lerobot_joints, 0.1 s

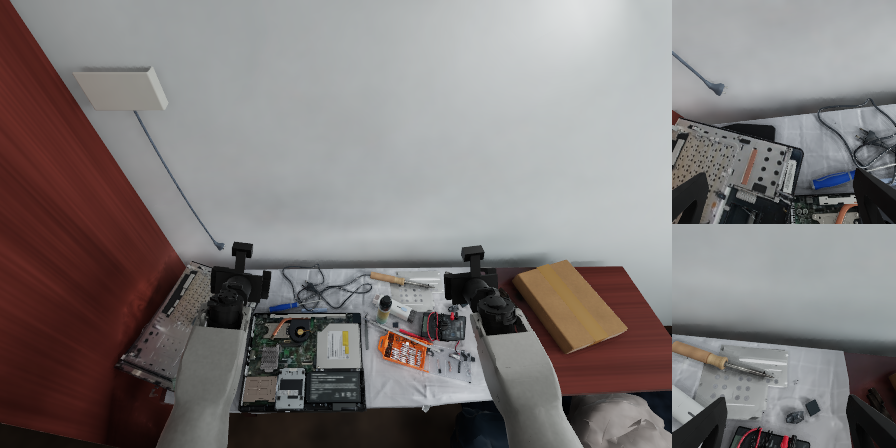R joints 7 -8 2 98 1 -35 0, 591 -263 277, 82 -5 -57, 4 -99 15, 73. L joints -6 10 -1 -98 0 40 0, 593 286 280, 78 7 -62, -4 -99 -17, 89. Torso joints -30. Base. Camera 159 60 1010, 63 0 -78, 0 -100 0
{"right_j1.pos": 7.5, "right_j2.pos": -7.9, "right_j3.pos": 1.8, "right_j4.pos": 97.5, "right_j5.pos": 1.1, "right_j6.pos": -35.1, "right_j7.pos": -0.3, "right_grip.pos": 81, "left_j1.pos": -6.4, "left_j2.pos": 9.7, "left_j3.pos": -0.9, "left_j4.pos": -97.8, "left_j5.pos": -0.4, "left_j6.pos": 39.9, "left_j7.pos": 0.2, "left_grip.pos": 99, "t1.pos": -30.0, "forward.pos": 0.0, "left.pos": 0.0, "turn_left.pos": 0.0}

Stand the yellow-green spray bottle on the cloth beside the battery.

{"right_j1.pos": 9.2, "right_j2.pos": -6.6, "right_j3.pos": 2.8, "right_j4.pos": 96.6, "right_j5.pos": 1.1, "right_j6.pos": -32.3, "right_j7.pos": -0.5, "right_grip.pos": 82, "left_j1.pos": -6.4, "left_j2.pos": 9.7, "left_j3.pos": -0.9, "left_j4.pos": -97.8, "left_j5.pos": -0.4, "left_j6.pos": 39.9, "left_j7.pos": 0.2, "left_grip.pos": 99, "t1.pos": -30.0, "forward.pos": 0.0, "left.pos": 0.0, "turn_left.pos": 0.0}
